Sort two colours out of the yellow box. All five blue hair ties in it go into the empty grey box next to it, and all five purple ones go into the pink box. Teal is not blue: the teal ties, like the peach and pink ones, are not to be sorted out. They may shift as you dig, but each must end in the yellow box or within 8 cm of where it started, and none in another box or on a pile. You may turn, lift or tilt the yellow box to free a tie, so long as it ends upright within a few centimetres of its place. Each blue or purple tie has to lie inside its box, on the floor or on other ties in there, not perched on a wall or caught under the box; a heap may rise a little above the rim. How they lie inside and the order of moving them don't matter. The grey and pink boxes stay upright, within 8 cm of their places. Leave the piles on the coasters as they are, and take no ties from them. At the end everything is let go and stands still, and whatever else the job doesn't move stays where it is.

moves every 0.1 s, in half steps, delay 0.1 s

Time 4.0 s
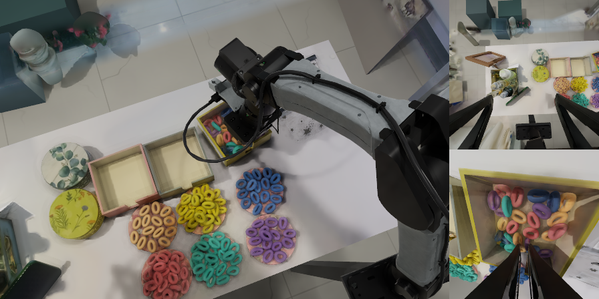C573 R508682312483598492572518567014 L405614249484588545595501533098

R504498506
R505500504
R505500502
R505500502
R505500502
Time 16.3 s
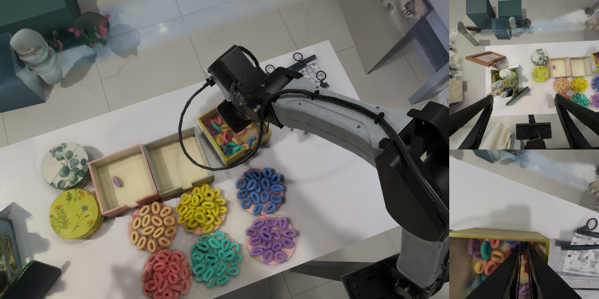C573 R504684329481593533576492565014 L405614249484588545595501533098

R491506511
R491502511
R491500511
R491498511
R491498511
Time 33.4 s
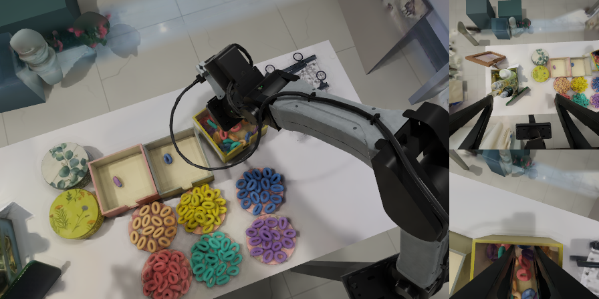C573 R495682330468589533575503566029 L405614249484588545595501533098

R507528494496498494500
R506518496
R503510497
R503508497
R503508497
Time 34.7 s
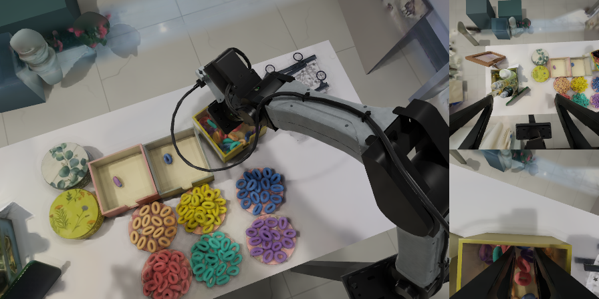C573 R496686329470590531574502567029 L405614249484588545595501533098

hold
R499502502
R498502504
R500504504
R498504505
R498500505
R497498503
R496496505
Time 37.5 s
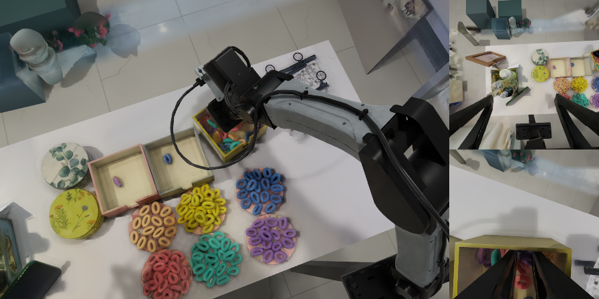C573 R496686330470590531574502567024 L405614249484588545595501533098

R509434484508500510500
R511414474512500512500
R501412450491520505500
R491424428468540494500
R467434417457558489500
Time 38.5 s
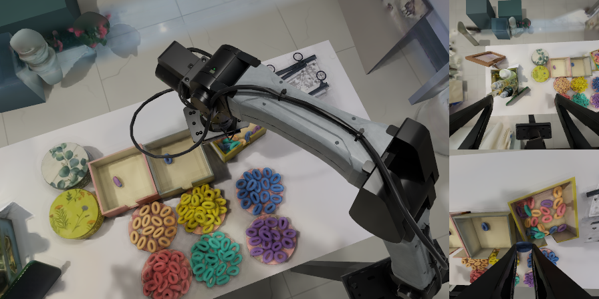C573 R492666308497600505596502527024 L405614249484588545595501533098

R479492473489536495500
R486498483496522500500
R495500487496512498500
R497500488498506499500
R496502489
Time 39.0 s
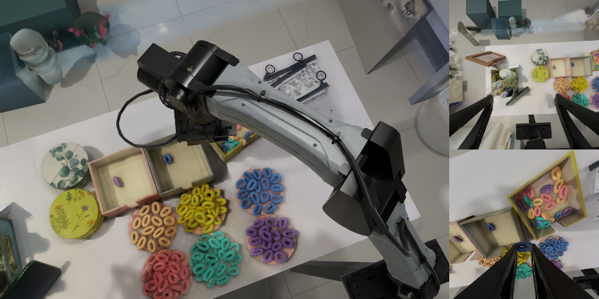C573 R490665306500600501599500513024 L405614249484588545595501533098

R497504488
R499504488
R501504492
R502504495
R505504498
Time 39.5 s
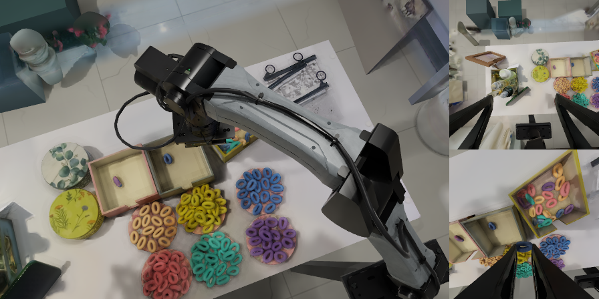C573 R489665304500600501599500512024 L405614249484588545595501533098

R503502497
hold
hold
R499494502
R499494502
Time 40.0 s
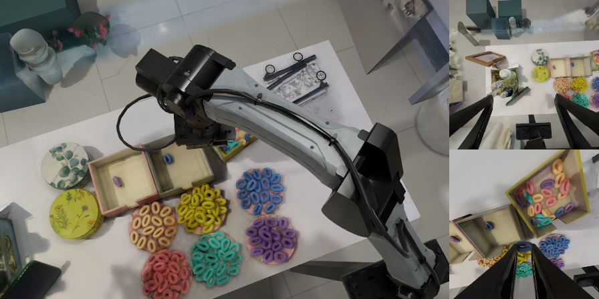C573 R490666304501600500599499512024 L405614249484588545595501533098

R497494501
R499494502
R497494501
R478494490501486503500
R457492478502472505500
R423494461505450509500
R407508447505434504500
R422548454503444499500
R441578469501460498500
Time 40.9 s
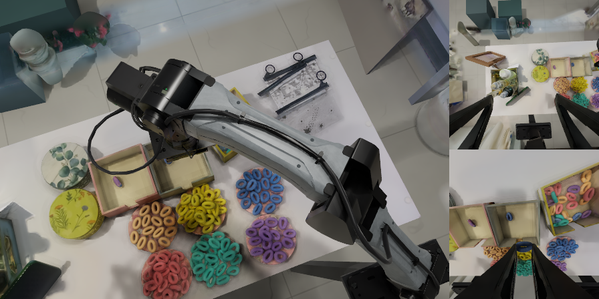C573 R476664296495600503593504538024 L405614249484588545595501533098

R473588492499478497500
R497592501499490493500
R508584501498494490500
R508564501497496492500
R505542502498496495514
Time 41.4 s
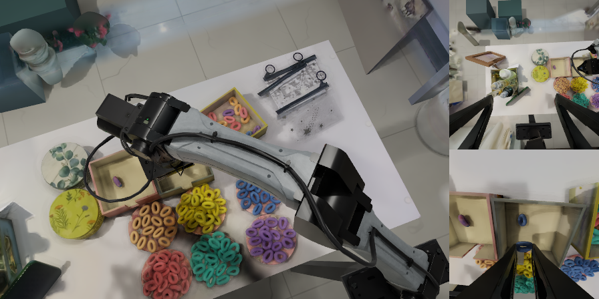C573 R471677294493600503589505545024 L405614249484588545595501533098

R505530502498496495513
R508526501498496495507
R505524502498496495500
R507522503498498495500
R505520502
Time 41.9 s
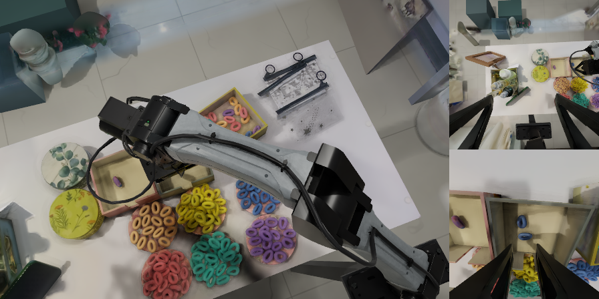C573 R472679294493600503589505545037 L405614249484588545595501533098

R505520502
R505518502
R504512502
R504506502
R502502501
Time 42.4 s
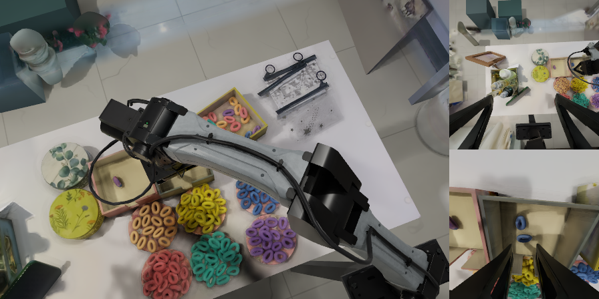C573 R472681294495600502589503546037 L405614249484588545595501533098

hold
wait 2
R500476500
R500454500
R508420512505498504500
R512394527509494509500
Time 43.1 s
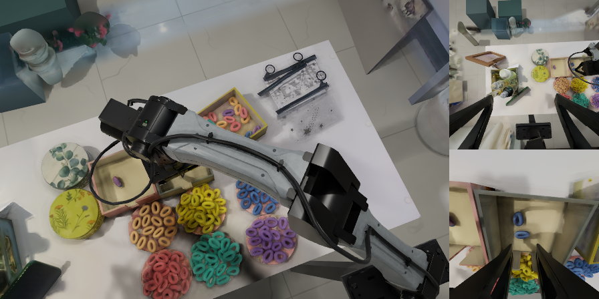C573 R473678294497600501589502546037 L405614249484588545595501533098

R546412564526482511495
R568426603544470520495
R603440621554462516494
R618446623558458507494
R613458614559458500494
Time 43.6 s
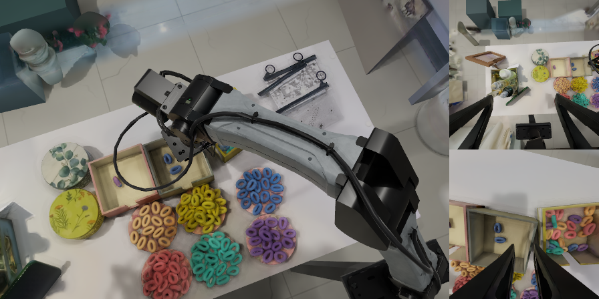C573 R487672311485597520581501559028 L405614249484588545595501533098

R605470604558458493494
R578492579542466488494
R554508560528476486494
R529502537518484490494
R514494522511490494494
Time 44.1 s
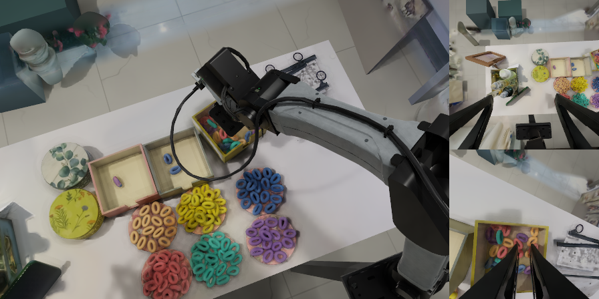C573 R501676327481590539569484570018 L405614249484588545595501533098

R504508520506496496494
R499528522502500495494
R500538520501502494495
R500534520501502494495
R495504520504502500495
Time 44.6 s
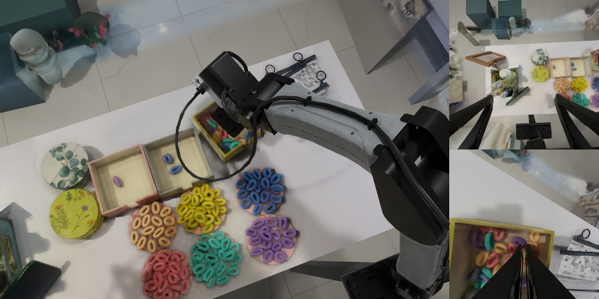C573 R502684328484592536566483573004 L405614249484588545595501533098

R495486520506502501500
R496482518507504503500
R496482518507504503500
R496482518505504502500
R497482516506504501500
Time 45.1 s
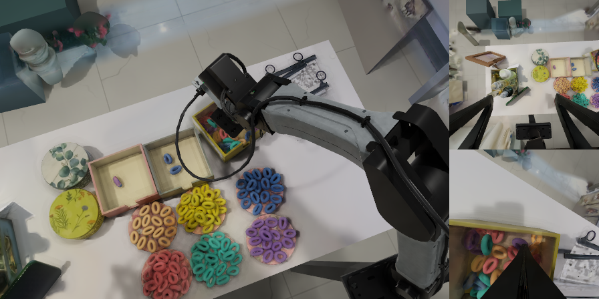C573 R501685329484592537566482573000 L405614249484588545595501533098

R496484514506502501500
R497486512
R498490505
R496492505
R499496502
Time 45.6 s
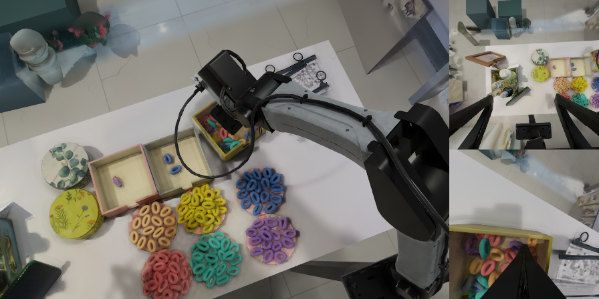C573 R501683331484590539567481572000 L405614249484588545595501533098

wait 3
R500504500
R501506503
R500510504498500499500
R499514506
R498516505
R498516504496500498500
R497512503
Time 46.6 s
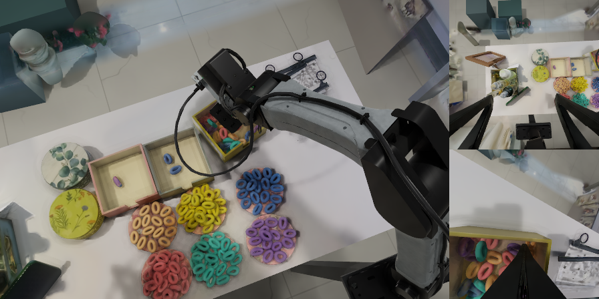C573 R501684332485591539567481571000 L405614249484588545595501533098

R497510503
R498510499
R501510498
R501508498
R501508498
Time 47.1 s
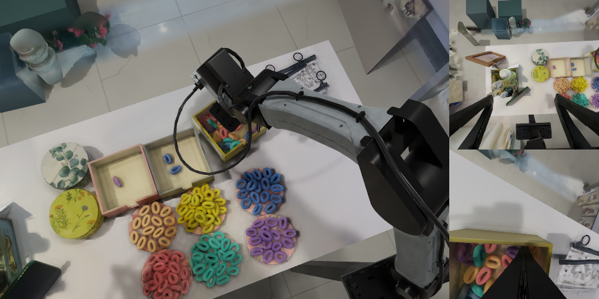C573 R501685332485591539567481571000 L405614249484588545595501533098

R499506497
R499508497
R499506497
R499504497
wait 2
R498500499500500500509
R498500499500500500509
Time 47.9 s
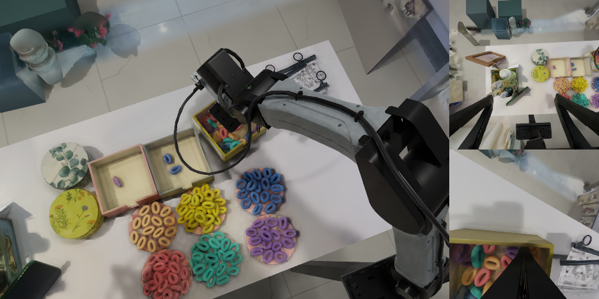C573 R501686332485591539567481571002 L405614249484588545595501533098

R499502497500500500507
hold
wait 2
R503502499498500499508
R503502499498500499508
R503502499500500500505
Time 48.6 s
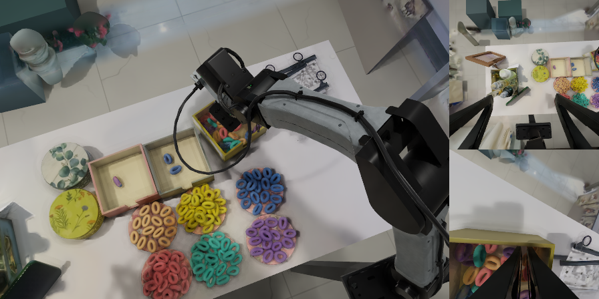C573 R500685333485591539568481571015 L405614249484588545595501533098

R501504498
R503504499
R503504499
R502504496498500499509
R501504498498500499509
R502504496498500499505
R502504496
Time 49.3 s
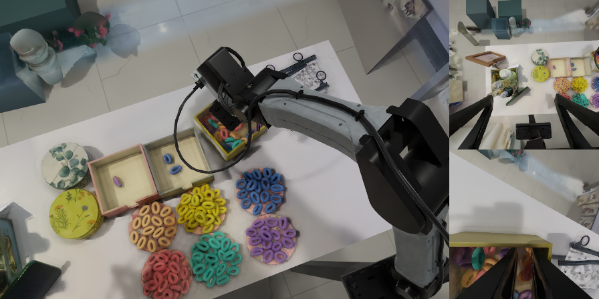C573 R501685333485591539568480571023 L405614249484588545595501533098

R502504496
R502504496
R502504496
R503504499
R500494500500500500494
R498486499504500502494
R498470486505496504493
R500458471505494504500
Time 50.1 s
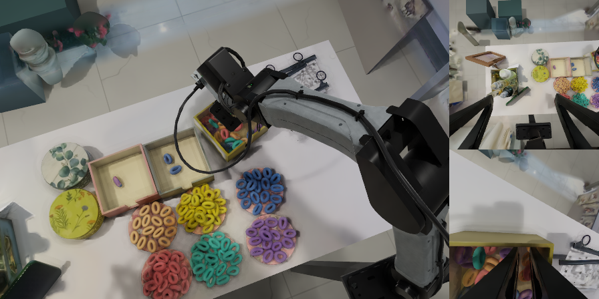C573 R501685333485591539568481571017 L405614249484588545595501533098

R499440464507494508500
R492424464510492511500
R488410468514492513500
R488406473515492515500
R488412477515494515500
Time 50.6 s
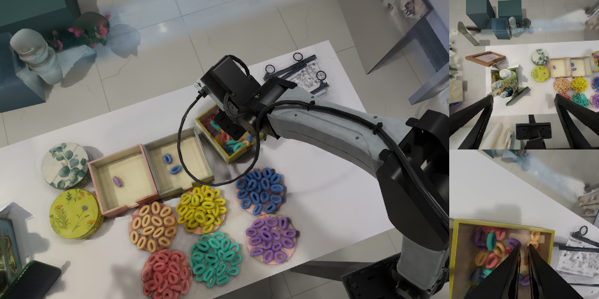C573 R502679326483590539565481573015 L405614249484588545595501533098

R491422481514494513500
R490438489510496511500
R492450494509498509500
R493458497507498508500
R493458497507498508500
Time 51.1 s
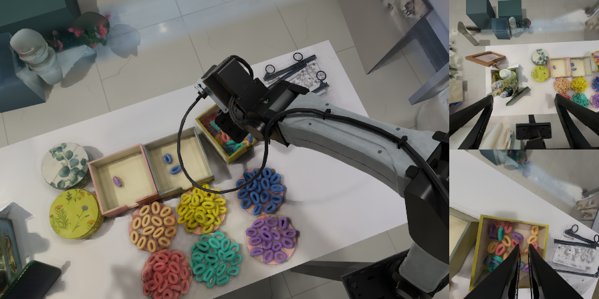C573 R502675324480589541565481574015 L405614249484588545595501533098

R491458496507498508500
R493458497509498509500
R492464499507498508500
R494476499505498504500
R495492502
R497498503
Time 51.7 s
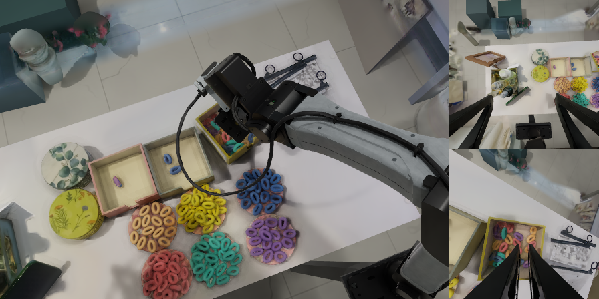C573 R502670323477587543565481574015 L405614249484588545595501533098

R497498503
R497498503
R497498503
R497498503
R497498503
R497498503
R497498503
R497498503
hold
R497506503486524507516
R497512503471548511516
R497526503460570515508
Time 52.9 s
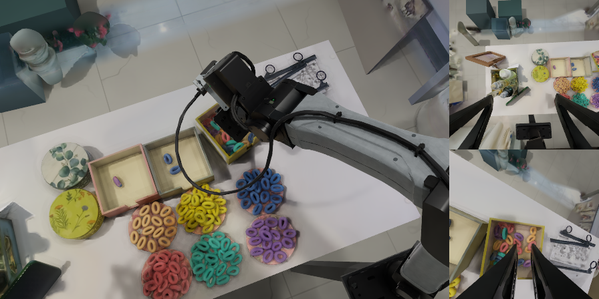C573 R501668323478588541569484570030 L405614249484588545595501533098

R498544504454582514500
R502552505456584511500
R501552507461582509500
R502558510472562505500
R505566513478542499500
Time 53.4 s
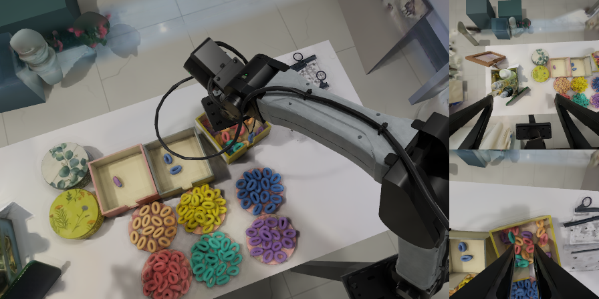C573 R498673323488596527593502536030 L405614249484588545595501533098

R510564511484526493500
R512558508486516492500
R513540506490512493500
R515528505494510495500
R515522505494508495500
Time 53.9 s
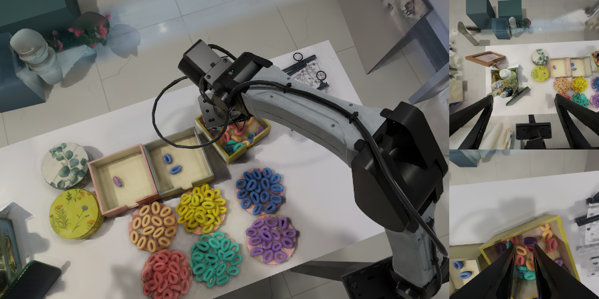C573 R497680324491597523596502529030 L405614249484588545595501533098

R516522503494508495500
R516522503494508495500
R516524503494508495500
R514522502495506496500
R509514500
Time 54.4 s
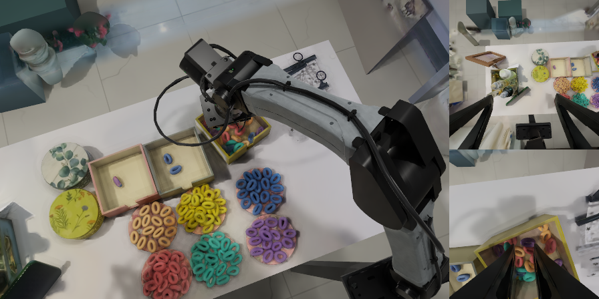C573 R499682325493597521596501527030 L405614249484588545595501533098

R505506498
R503504497
R503504499
R503504499
R503504499
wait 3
R504502495499496497500
R508504493500494496500
R506510496498494495500
R506514496498494495500
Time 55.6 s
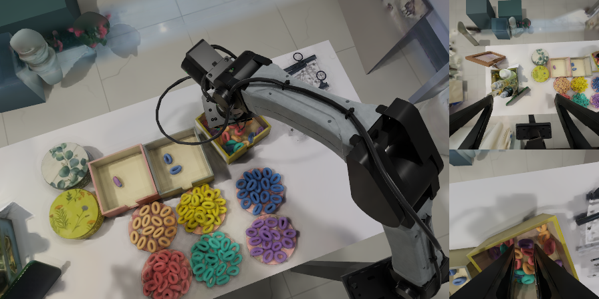C573 R499682325494598520597501526030 L405614249484588545595501533098

R504520500498494495500
R502520501497496497500
R501516503
R498512505
R496506505
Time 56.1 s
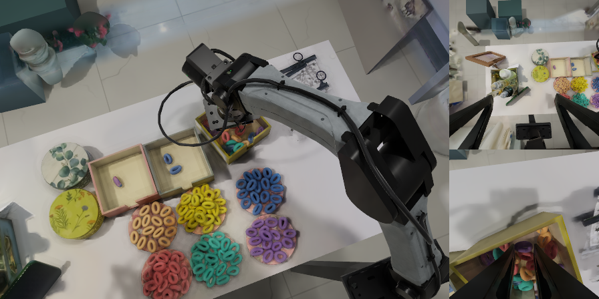C573 R500686324497598518596499526030 L405614249484588545595501533098

R495504506500496500500
R493502506
R493500506
R494500504
R496500505
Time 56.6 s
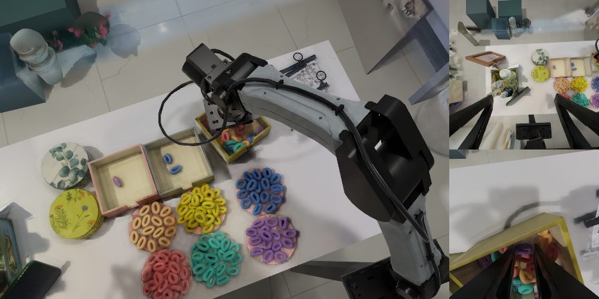C573 R500687325497598517596499526030 L405614249484588545595501533098

R496500505
R497502503
hold
hold
hold
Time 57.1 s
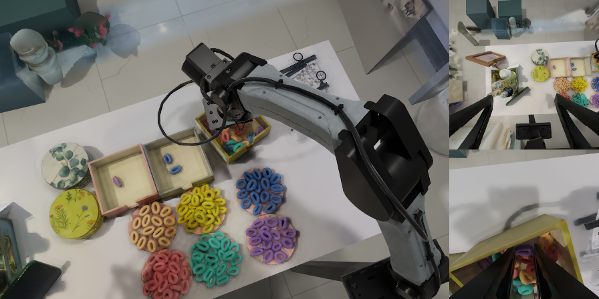C573 R500687325496598518596499528030 L405614249484588545595501533098

R497502501502500501495
R498502499502500501495
R500502500501500498494
R501502498501500498494
R499492502502500501495
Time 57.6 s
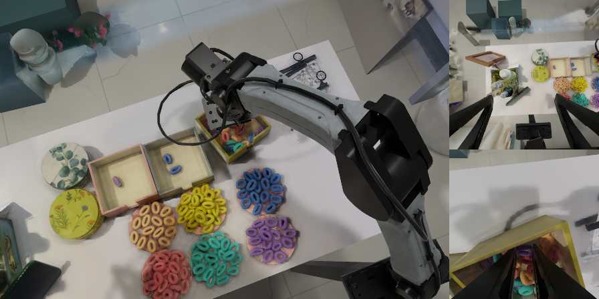C573 R500687325496598518596499528026 L405614249484588545595501533098

R498480504504500502495
R500468500505500504507
R500456496508500506500
R501430487511498509500
R505404480516500514500
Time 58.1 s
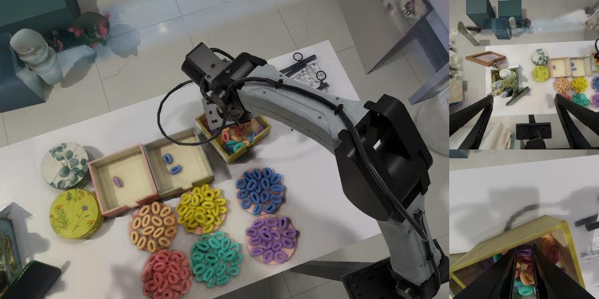C573 R500687325496598518596499528026 L405614249484588545595501533098

R491390452503500508500
R476390426488500501500
R462408415479500497500
R451422423479504502500
R458450437481506503500
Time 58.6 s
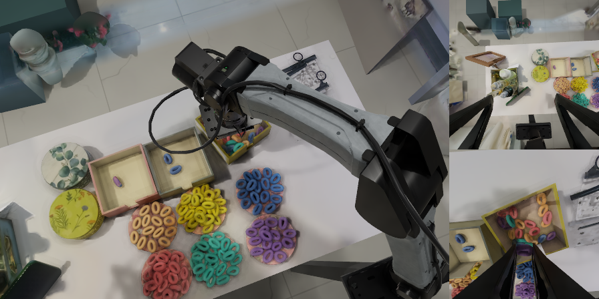C573 R498670312499600509595498531026 L405614249484588545595501533098

R468474444480506500500
R480482462487506501500
R483482479494506504500
R488482488499504506500
R492484490
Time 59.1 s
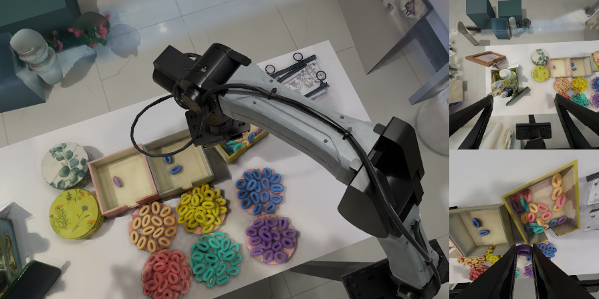C573 R495668306502600501596498529026 L405614249484588545595501533098

R494486489
R496486489
R496486489
R497486492
R500486496
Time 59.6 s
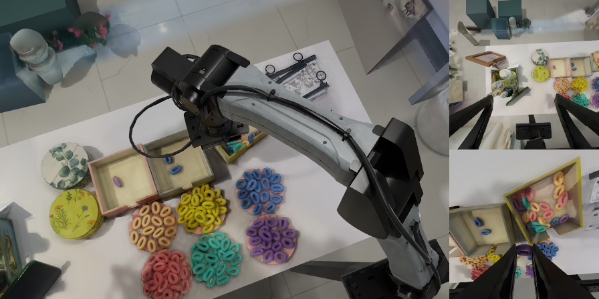C573 R494668305501600500596499529026 L405614249484588545595501533098

R501486498
R502488501
R502488501
R503490499
R503494499
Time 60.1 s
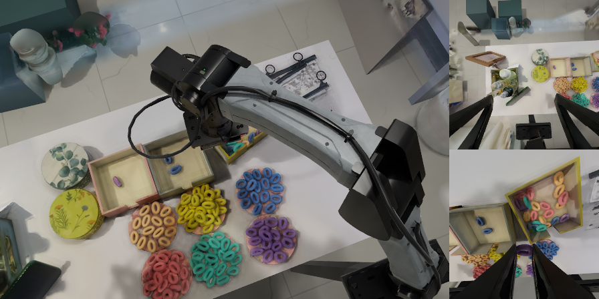C573 R494666305500600501596500528026 L405614249484588545595501533098

hold
R503504499
R503506499
R502504501
hold
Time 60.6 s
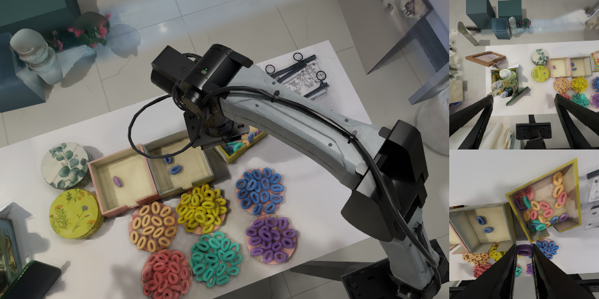C573 R495666305500600501596500528026 L405614249484588545595501533098

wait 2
R477500492500496504500
R455500482502494510500
R423498466505488518500
R394496457508486526500
R378496450509484528500
R368496447510484531500
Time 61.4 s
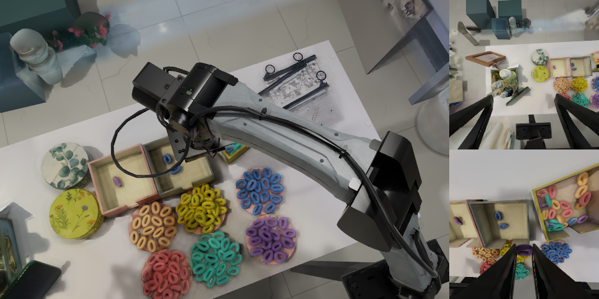C573 R481665298488599505592509537026 L405614249484588545595501533098

R364504447510484531500
R366518446510484526500
R375532451510486522500
R380540455510486522500
R407566473505492513500
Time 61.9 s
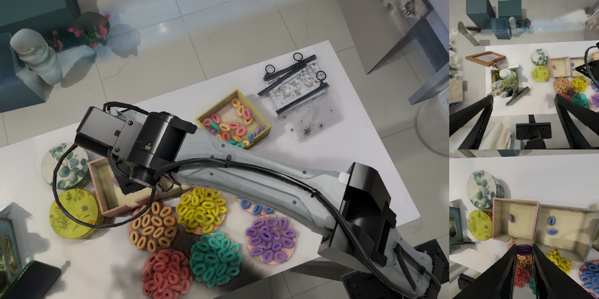C573 R454663285464593510582526551026 L405614249484588545595501533098

R433588492
R459598508
R471596511
R478576510
R486570507
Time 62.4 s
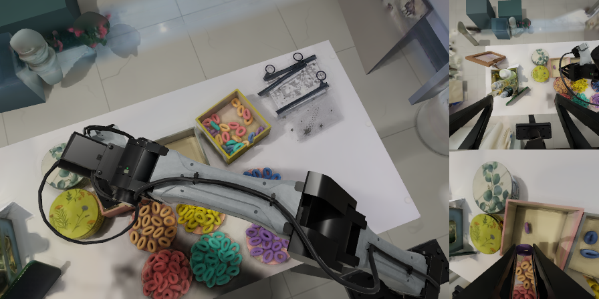C573 R445674284460591511580529553026 L405614249484588545595501533098

R494562504501504494514
R498558504500502491513
R501550503500502491507
R499546502501502494500
R498540504501502494500
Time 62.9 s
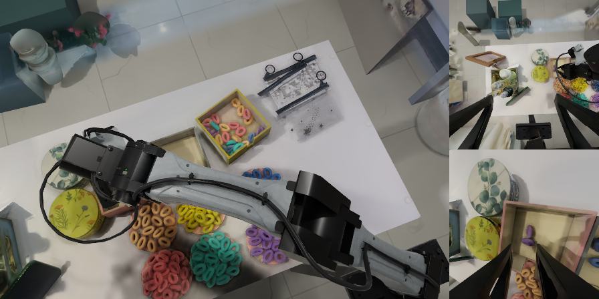C573 R444678285460591511580529552038 L405614249484588545595501533098

R499540502501502494500
R498534504
R497518503
R494498504
R492486503
